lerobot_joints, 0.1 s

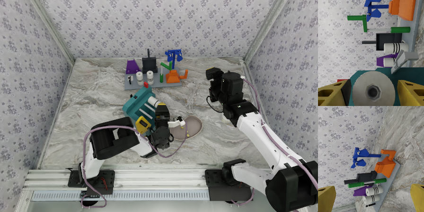R joints 14 65 47 -8 5 78, 371 -230 244, 89 13 -44, -39 -30 -87, 80. L joints -69 120 44 76 -69 91, 299 -10 136, 100 2 0, 0 0 -100, 49. Camera -112 -3 855, 50 1 -86, 0 -100 -1
{"right_j1.pos": 13.7, "right_j2.pos": 65.0, "right_j3.pos": 47.2, "right_j4.pos": -8.1, "right_j5.pos": 4.7, "right_j6.pos": 78.3, "right_grip.pos": 86, "left_j1.pos": -69.1, "left_j2.pos": 120.1, "left_j3.pos": 44.2, "left_j4.pos": 76.4, "left_j5.pos": -68.9, "left_j6.pos": 90.7, "left_grip.pos": 53}

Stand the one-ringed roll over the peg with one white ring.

{"right_j1.pos": 13.7, "right_j2.pos": 65.0, "right_j3.pos": 47.2, "right_j4.pos": -8.1, "right_j5.pos": 4.7, "right_j6.pos": 78.3, "right_grip.pos": 86, "left_j1.pos": -69.1, "left_j2.pos": 120.2, "left_j3.pos": 44.2, "left_j4.pos": 76.4, "left_j5.pos": -68.9, "left_j6.pos": 90.8, "left_grip.pos": 10}
